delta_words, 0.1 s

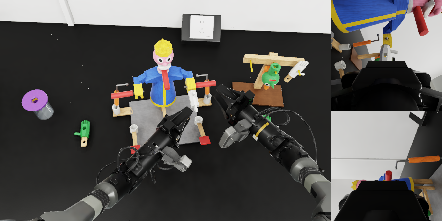R 155 645 415, -64 -5 76, -3 100 4, 31. L 61 657 351, 67 -9 73, 1 -99 -13, 49. Camera 824, 1 87 49, 100 -1 0

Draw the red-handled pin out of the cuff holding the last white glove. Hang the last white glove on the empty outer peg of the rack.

R left 4 away 4 tipaway 0 close 1 L right 4 down 1 away 5 open 2
